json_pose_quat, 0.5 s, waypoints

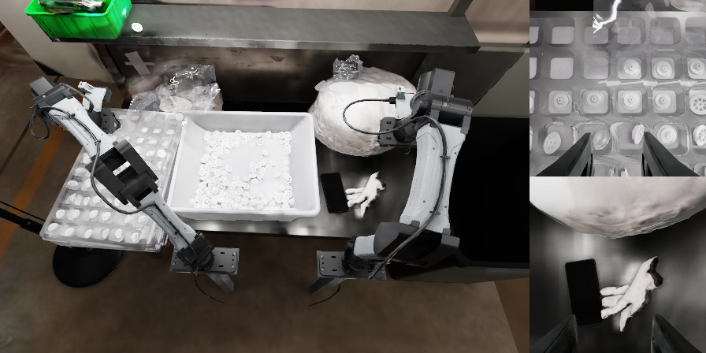R 275 -280 306, 44 0 -90, -1 -100 0, 46. L 360 533 221, 54 -5 -84, -6 -100 3, 32. Camera -178 38 901, 48 1 -88, 4 -100 0
{"right": {"position": [0.275, -0.280, 0.306], "rotation": [0.002, -0.974, 0.004, -0.227], "gripper": 0.046}, "left": {"position": [0.360, 0.533, 0.221], "rotation": [0.021, 0.958, -0.025, 0.284], "gripper": 0.032}}

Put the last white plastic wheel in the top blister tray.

{"left": {"position": [0.356, 0.526, 0.232], "rotation": [0.021, 0.955, -0.028, 0.295], "gripper": 0.033}}
